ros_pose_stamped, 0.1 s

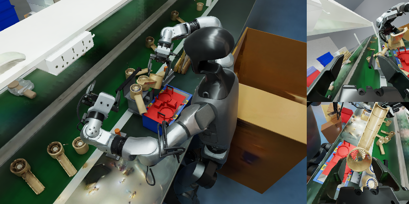R 230 -11 240, -15 77 -62, 93 31 17, 57. L 319 187 295, 32 -93 16, -78 -36 -51, 81. Camera -78 568 801, 33 -59 -74, -87 -48 0
right_pose: {position: {x: 0.2296, y: -0.0111, z: 0.2396}, orientation: {x: -0.494, y: -0.751, z: -0.315, w: 0.304}}
right_gripper: {position: 0.0574}
left_pose: {position: {x: 0.3185, y: 0.1871, z: 0.2952}, orientation: {x: 0.410, y: -0.504, z: 0.714, w: 0.260}}
left_gripper: {position: 0.0812}

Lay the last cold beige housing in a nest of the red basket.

right_pose: {position: {x: 0.2178, y: -0.0195, z: 0.2251}, orientation: {x: -0.535, y: -0.771, z: -0.236, w: 0.252}}
right_gripper: {position: 0.0171}
left_pose: {position: {x: 0.3192, y: 0.1877, z: 0.2919}, orientation: {x: 0.414, y: -0.504, z: 0.712, w: 0.260}}
left_gripper: {position: 0.0818}
